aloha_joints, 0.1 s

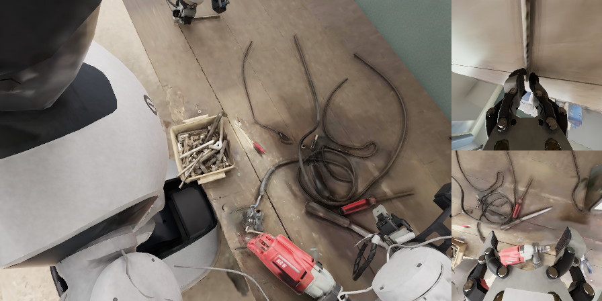R joints -46 -18 72 -114 -15 15 80, 460 -348 220, 55 14 -82, 26 -97 1, 120. L joints -40 -55 86 -96 -33 14 -46, 323 479 20, -18 38 -91, -25 -91 -33, 6. Camera 145 -233 775, 14 30 -94, 91 -42 0
[-0.692, -0.963, 1.499, -1.682, -0.579, 0.243, -0.800, 0.05, -0.807, -0.318, 1.252, -1.990, -0.266, 0.254, 1.391, 1.00]

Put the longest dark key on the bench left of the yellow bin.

[-0.692, -0.963, 1.496, -1.681, -0.580, 0.244, -0.797, 0.00, -0.807, -0.318, 1.252, -1.990, -0.266, 0.254, 1.391, 1.00]
